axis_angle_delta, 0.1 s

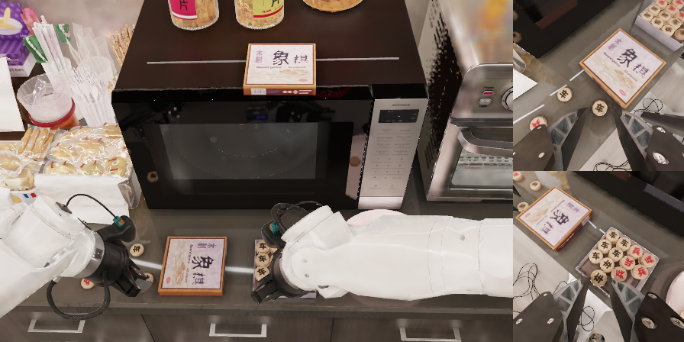R 449 26 38, 33 26 -91, 62 -78 0, 25. L 464 273 27, 30 -30 -91, -70 -71 0, 37. Camera 2 0 847, 65 7 -75, 5 -100 -5

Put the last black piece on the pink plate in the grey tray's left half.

right position: 0.0 0.0 -0.3; rotation: -0.96 0.10 0.28 0.1; gripper: 2.1
left position: 0.0 0.1 -0.3; rotation: -0.56 -0.80 0.20 0.1; gripper: 3.8
